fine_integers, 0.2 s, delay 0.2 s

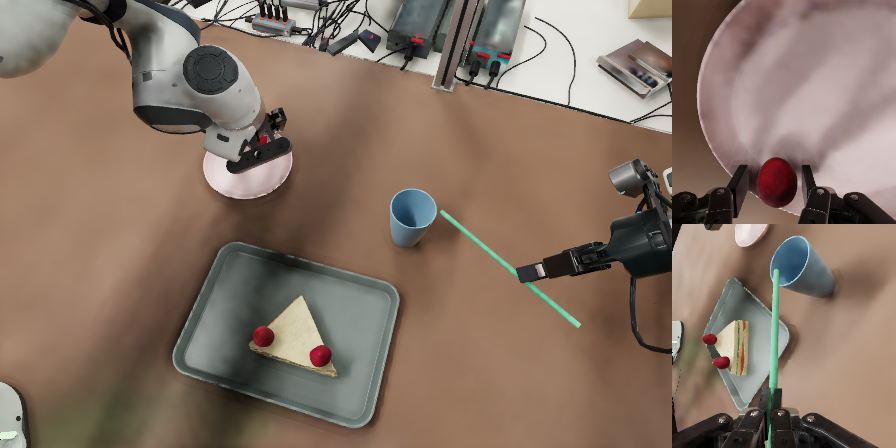R 453 -196 195, -22 66 -71, 54 -53 -66, 4. L 663 336 23, 39 12 -91, -63 76 -17, 48. Camera 159 -18 754, 44 16 -88, 34 -94 0
45324,-19580,19540,-22354,-7797,-118,440,66283,33640,2316,-9696,25443,-329,4789

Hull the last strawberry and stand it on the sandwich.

45350,-19572,19533,-22351,-7795,-115,8,66028,33777,2587,-9631,25382,-195,792
